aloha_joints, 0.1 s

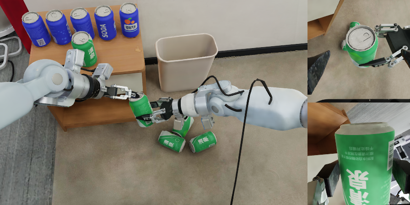R joints 26 46 -98 82 -81 -5 32, 546 -37 347, 26 86 -43, -82 44 38, 65. L joints 140 49 -94 -90 -133 37 -5, 559 4 444, 21 -61 -76, -47 -75 47, 95. Camera 86 1 1193, 50 -9 -86, -17 -98 0
[2.451, 0.855, -1.646, -1.578, -2.317, 0.640, -0.086, 0.94, 0.446, 0.805, -1.714, 1.426, -1.406, -0.087, 0.567, 0.64]

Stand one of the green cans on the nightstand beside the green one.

[2.426, 0.861, -1.590, -1.568, -2.314, 0.637, -0.021, 0.95, 0.433, 0.804, -1.695, 1.420, -1.385, -0.109, 0.584, 0.23]
